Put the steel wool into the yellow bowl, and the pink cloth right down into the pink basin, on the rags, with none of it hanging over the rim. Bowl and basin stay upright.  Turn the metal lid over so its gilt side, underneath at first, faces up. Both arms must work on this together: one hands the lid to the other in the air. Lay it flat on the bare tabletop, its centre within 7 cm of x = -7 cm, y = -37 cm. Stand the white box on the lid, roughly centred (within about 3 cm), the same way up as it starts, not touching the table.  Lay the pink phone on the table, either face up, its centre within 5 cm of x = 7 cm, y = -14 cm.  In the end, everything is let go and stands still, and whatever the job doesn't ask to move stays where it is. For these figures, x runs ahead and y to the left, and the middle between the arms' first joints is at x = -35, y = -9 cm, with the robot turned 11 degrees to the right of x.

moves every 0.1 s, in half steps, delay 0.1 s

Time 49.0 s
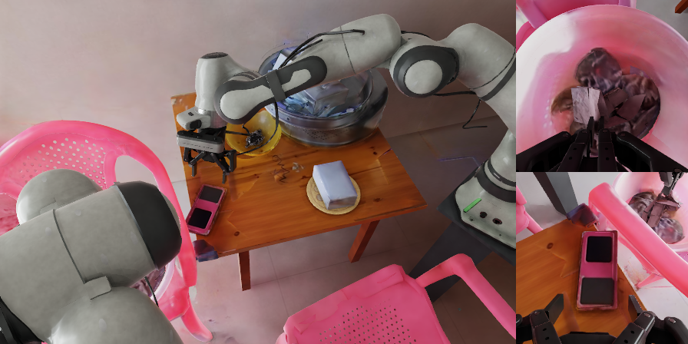C552 R461720407490591459403501526088e583627421 L396747350494599515593500537009e450592292

R503500504 L506546505
R503502504 L506526505
L505516507
L505506504
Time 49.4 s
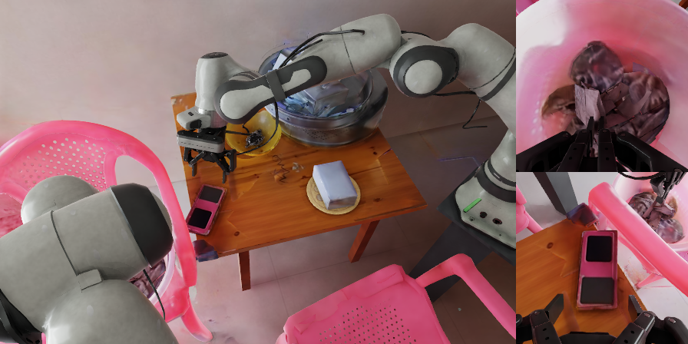C552 R461720407490591459403501526088e584627421 L397754350493598516593501537009e447598295

L505504504
L505506504
L505506504
L505506504
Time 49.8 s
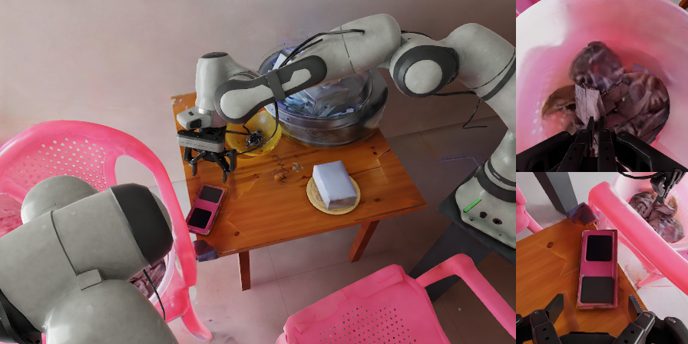C552 R461720407490591459403501526088e584627422 L397754350493598516593501537009e447598295

L505506504
L505506504
L505506504
L505506504
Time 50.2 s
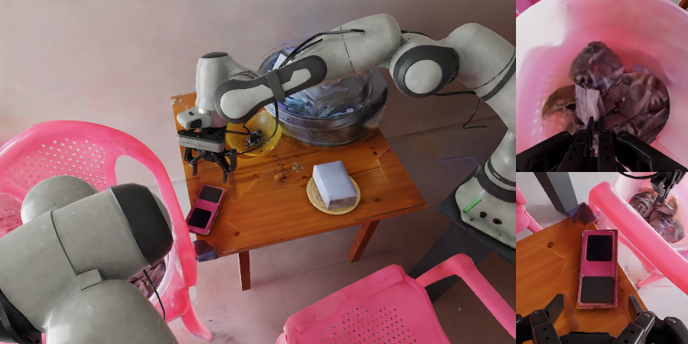C552 R461720407490591459403501526088e583627422 L397754350493598516593501537009e447598295

L505506504
L505506504
L505506504
R496524489500502500500 L505506504500500500536
R493548481500504500500 L505506504500500500536
R491558478501506503500 L505506503501500498534
R491548482 L508506502501500498524
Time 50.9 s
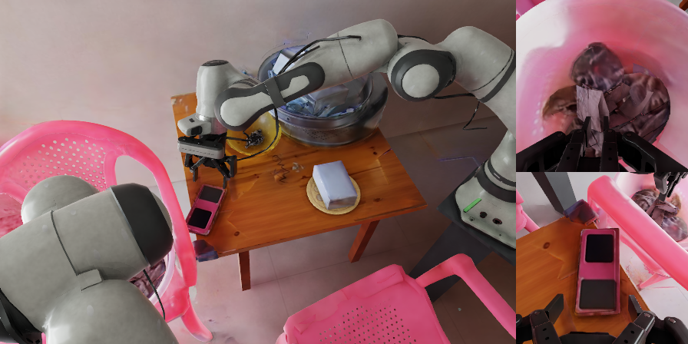C552 R461724405490591459404501527088e583629421 L396754350492598516593501537020e447598295

R495530487 L511468496501500498524
R494528488 L505426489500500500514
R491528487 L509382480498500499520
R493526488 L512372475498500499513
